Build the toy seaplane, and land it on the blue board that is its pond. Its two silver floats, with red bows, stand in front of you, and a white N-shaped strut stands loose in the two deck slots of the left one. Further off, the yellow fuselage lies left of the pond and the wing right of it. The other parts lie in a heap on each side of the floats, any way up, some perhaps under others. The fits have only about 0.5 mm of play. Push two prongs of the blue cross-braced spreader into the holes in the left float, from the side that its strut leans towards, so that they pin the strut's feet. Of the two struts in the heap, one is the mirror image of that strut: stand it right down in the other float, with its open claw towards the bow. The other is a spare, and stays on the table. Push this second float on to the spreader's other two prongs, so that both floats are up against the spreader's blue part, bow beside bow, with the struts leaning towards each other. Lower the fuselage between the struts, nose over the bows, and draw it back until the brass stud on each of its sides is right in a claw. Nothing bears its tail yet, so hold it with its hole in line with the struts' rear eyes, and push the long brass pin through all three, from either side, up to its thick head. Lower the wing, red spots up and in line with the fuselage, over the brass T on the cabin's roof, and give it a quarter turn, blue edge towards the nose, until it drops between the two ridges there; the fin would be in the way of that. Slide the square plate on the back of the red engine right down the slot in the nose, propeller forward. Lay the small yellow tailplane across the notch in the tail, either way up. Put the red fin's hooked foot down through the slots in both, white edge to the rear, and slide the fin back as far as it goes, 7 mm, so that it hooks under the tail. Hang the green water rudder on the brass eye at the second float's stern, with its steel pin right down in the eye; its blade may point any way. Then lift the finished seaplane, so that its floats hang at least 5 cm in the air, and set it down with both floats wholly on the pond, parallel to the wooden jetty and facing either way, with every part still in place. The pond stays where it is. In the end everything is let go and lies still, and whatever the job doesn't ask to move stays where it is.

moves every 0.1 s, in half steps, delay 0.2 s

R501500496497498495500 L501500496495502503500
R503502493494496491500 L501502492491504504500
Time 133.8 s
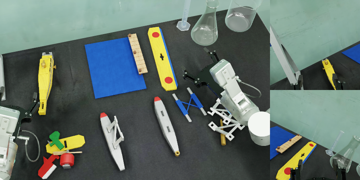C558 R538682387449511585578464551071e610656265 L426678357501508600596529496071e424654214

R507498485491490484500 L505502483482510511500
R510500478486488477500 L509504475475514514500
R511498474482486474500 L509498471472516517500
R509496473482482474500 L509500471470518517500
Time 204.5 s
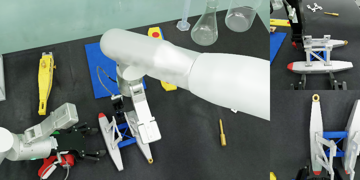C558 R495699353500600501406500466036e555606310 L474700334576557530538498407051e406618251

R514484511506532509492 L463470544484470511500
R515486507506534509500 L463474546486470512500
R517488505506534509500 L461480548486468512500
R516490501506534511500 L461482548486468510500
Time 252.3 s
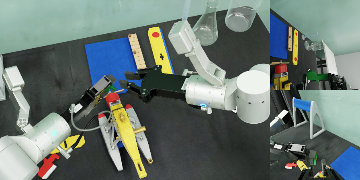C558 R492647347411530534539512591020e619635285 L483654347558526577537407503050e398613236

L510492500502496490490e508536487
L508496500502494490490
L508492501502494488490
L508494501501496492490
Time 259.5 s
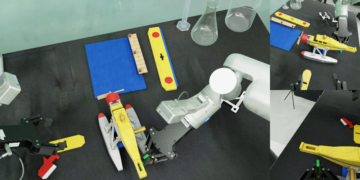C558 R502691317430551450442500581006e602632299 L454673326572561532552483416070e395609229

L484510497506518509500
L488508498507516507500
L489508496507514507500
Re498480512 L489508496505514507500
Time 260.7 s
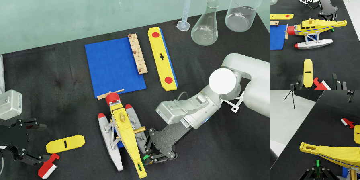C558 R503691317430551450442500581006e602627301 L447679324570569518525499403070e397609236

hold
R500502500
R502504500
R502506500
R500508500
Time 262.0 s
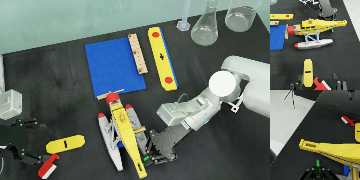C558 R503694317430551450442499581006e601626302 L447679323570570517525499403070e397609236

R500510500
R500510500e490492508
R498508498e492490509
R500504500
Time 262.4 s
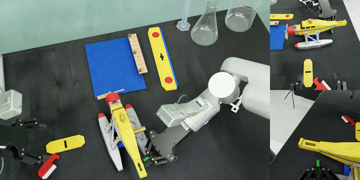C558 R503696317430551450442499581006e600627302 L447679323570570517525499403070e397609236

hold
hold
hold
hold
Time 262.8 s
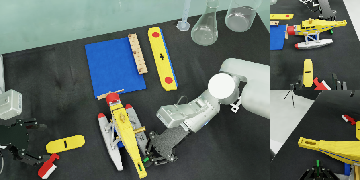C558 R503696317430551450442500581006e600625303 L447679323570570517525499403070e397609236

hold
R500500500500500500514
R500500500500500500510
R500500500500500500508
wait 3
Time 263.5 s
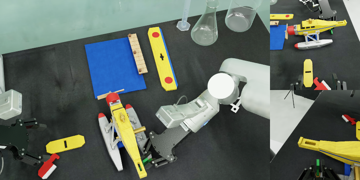C558 R503696317430551450442500581016e599625303 L447679323570570517525499403070e397609236

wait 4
R506494503 L502504502499498504476
R511488506 L505508505498498510477
R523478517502500500500 L513514508496500520485
R534470525504500501500 L518520514493502525500
R542470536516498499540 L525522517492502529500
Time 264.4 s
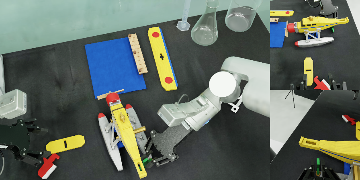C558 R504695318430551450441500581016e601624303 L447680324565574517526499403049e397609237

R547476541525496499540 L525524519492500531500
R542480545531494498530 L527522519492502531500
R540488548534492494511e520456502 L525524519492502531500
R527490550536490494500e509458508 L525524519492500531500
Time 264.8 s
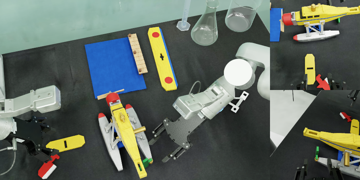C558 R511691323432556453440492579046e605620303 L450685327550586513526499404048e399607243

R523496553536488493500 L525524519492500533500
R514498554534488492500 L525524519492502533500
R508500554532488492500 L525524519492502531500
R502502555532486490500 L521524518492500531500
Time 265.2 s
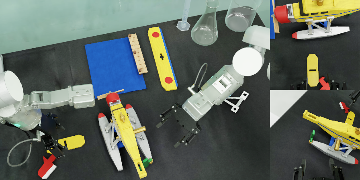C558 R518690335438571466432474569057e607613304 L454691331525597506527499404048e406606257

R498504557532486490500 L519524516492500529500e559484564
R496504556532484490500 L516518511494502521500e548484548
R496504556531484487500 L506510511497502516500
R496504556529484487500 L501504506499500508500
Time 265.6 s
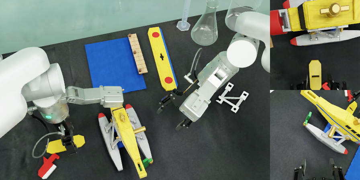C558 R519691347447582479424465554057e603610306 L458696334505600500527499404048e416604268

R495504558529482487500
R495506558529482487500
R496506556529482485500
R498506557527482485500
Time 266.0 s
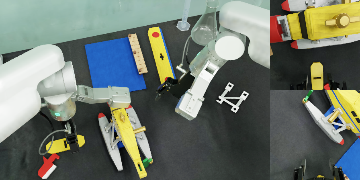C558 R519692358457590491414463536057e597607309 L459697335500600499527499404048e420603272

R498504557527482485500 Le502486502
R499506557528482483500 Le501486504
R500506555526480482500
R500504555524480480500
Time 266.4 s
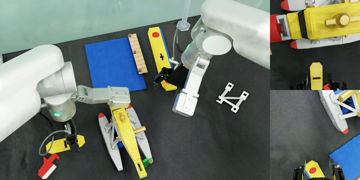C558 R519693370468595505407468517057e589606311 L459697335500600499527499404048e420602272

R502504555524482480500
R500504553522482480500
R501506547520484481500
R500504535515488486500
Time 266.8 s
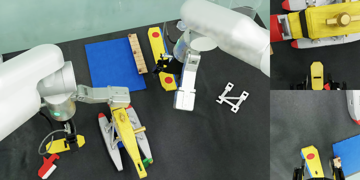C558 R520695382480596519402480498057e580605313 L459697335499600499527499404048e420601272

R501504527510490490500
R501504525510492490500
R500506520508494491500
R499506516505494493500 Le502488502
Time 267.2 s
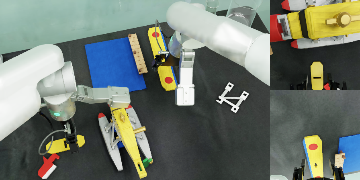C558 R520695389487595527401490488057e573606313 L459697335499600499527499404048e420601272

R501504514505494493500 Le502488502
R500504508505496495500
R499504508505498495500
R500504512505496495500
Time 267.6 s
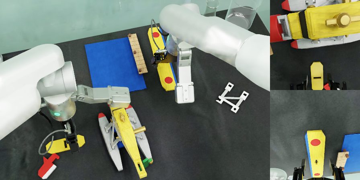C558 R520695392491595531401496484057e569606313 L459697335499600499527499404048e421600273

R498504512503496494500
R501504506
hold
hold
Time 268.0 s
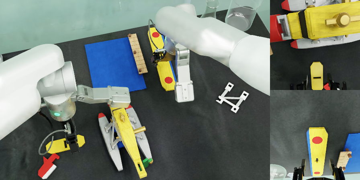C558 R520696395494594534402500482057e566607312 L459697335500600499527499404048e421600273

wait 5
R500506502 L500506500
R500512502 L500512500
R500510500 L500512498
R500510502 L501512496
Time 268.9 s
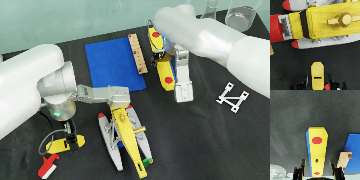C558 R520697395494594534402500481057e565608312 L459697335499600500527500404048e421600273

R499510504 L500514498
R499514504 L500518498
R500512502 L500516498
R502514502 L500514498
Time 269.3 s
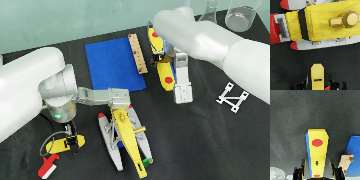C558 R520699395494594534402500481057e563610311 L459700335500600500527500404048e421601273

R502514502 L500516498
R500514500 L500516498
R500512500 L500514498
R500510500 L498512498
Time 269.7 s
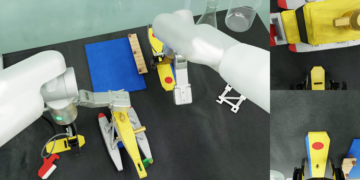C558 R520701396494594534402500481057e561612311 L459702335500600499527500404048e422603273

R500506500 L498508498
L500504498
R500500500500500500460 L500502500500500498460
R500500500500500500460 L500502500500500498460
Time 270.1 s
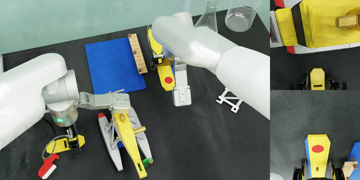C558 R520703396494594534402500481057e559613310 L459704335500600499527499404048e422604273

R500500500500500500460 L498502498500500500466
R500500500500500500460 L498502498500500500468
R500500500500500500460 L500502498500500500468
L500500498500500500468
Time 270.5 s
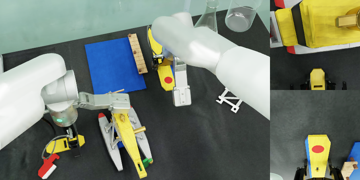C558 R520703396494594534402500481046e559613310 L459704335500600500527500404033e422604273

R500494500 L500494500
R500488500 L500488500
R500486502 L500488500
R501484504 L500486502
R500484502 L500484500
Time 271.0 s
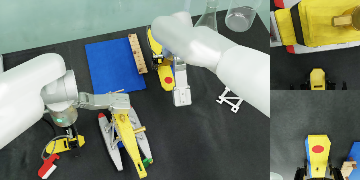C558 R520702396494594533402501481046e560613310 L459703335500600500527500404033e422604273

R500486502 L500484502
R500484502 L500484502
R500484502 L500482500
R500484502 L502484500
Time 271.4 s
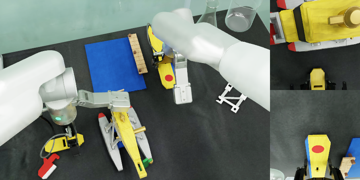C558 R520700396494594533402501481046e561611311 L459701335500600500526500404033e421602273

R500490502 L502490502
R500494502 L502496502
hold
hold
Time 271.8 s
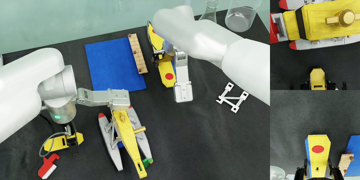C558 R520698396494594533402501481046e563609311 L459699335500600500527500404033e420601272

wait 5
R496492489 L498494498501500496490
R492486478500498500490 L495490495504500491490
R481474458500494502490 L489486492505500485490
R478466445 L486482489506500479490
R479466449500494502490 L488484490506500481490
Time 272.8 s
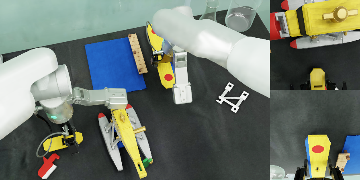C558 R519696393494594534402501481046e567606312 L458698334505600501526500404033e418601270

R479466449500494502490 L486484489506498481490
R478466445500496500490 L490484486506500479490
R474466442500494500490 L484482487506500479490
R474464442500494502490 L486482487504500478490
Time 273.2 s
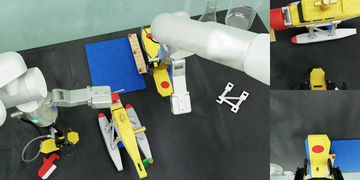C558 R515689382493594533402500478046e576600313 L456694332519598505526500403033e410601262

R477464441500494502490 L484482487504500478490
R476464443502494502490 L486482485506500479490
R474466442502494502490 L486482485506500479490
R475466440 L486482485506500477490
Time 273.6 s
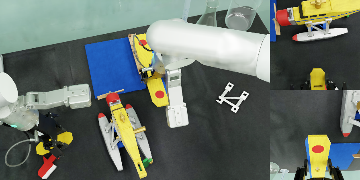C558 R510683372491594533403500475046e580595313 L454690331533594508526499403033e404601255

R476466443500494500490 L485484485506498479490
R475466440500492500490 L483484485504498478490
R475468440 L486482485504500478490
R475470440500494500490 L482484488506500481490
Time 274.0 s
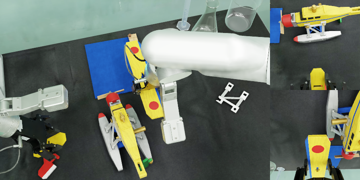C558 R505676358489594533404499472046e583590312 L452685328549586513525500403033e399602246

R473478438500494500490 L484484487506500481490
R471484436502494500490 L484486487504498480490
R473488438500492500490 L486488489503498482490
R481492460500494500490e485472495 L489494492502500488490
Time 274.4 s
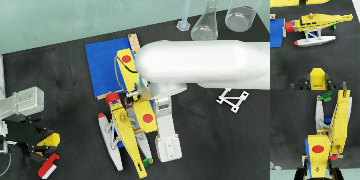C558 R501671346489594533405499470046e582587312 L449681325562577516525500403033e397604241

R485500471e480470496 L493498495501500494490
R489506471502496498490 L496498497501500496490
R487508469 L496498497501500496490
R491506474 L496500497
